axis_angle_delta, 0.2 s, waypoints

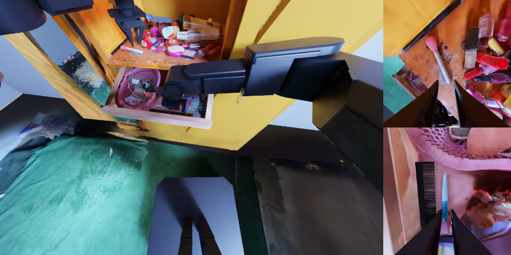R 543 118 -124, 23 27 -93, 97 -17 19, 18. L 739 253 42, 12 16 -98, 70 -72 -3, 31. Base. Camera 217 26 247, 50 0 -87, 0 -100 0

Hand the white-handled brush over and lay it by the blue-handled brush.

right position: 0.3 -0.2 0.1; rotation: 0.58 -0.06 -0.82 0.7; gripper: 1.8
left position: 0.2 0.6 -1.2; rotation: 0.07 0.89 -0.46 0.5; gripper: 3.1
base: 0.0 0.0 0.0
